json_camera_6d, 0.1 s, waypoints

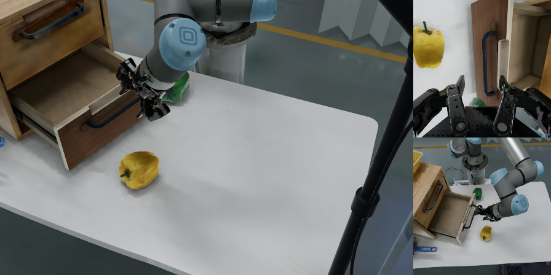R -164 -78 1096, -42 28 86, -60 -80 -3, 60. Camera 929, 0 -68 -73
{"arm": {"position": [-0.164, -0.078, 1.096], "rotation": [-0.686, 0.525, -0.504, -0.596, -0.803, -0.026], "gripper": 0.060}}

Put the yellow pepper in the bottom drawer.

{"arm": {"position": [-0.163, -0.078, 1.094], "rotation": [-0.686, 0.524, -0.505, -0.600, -0.800, -0.016], "gripper": 0.088}}
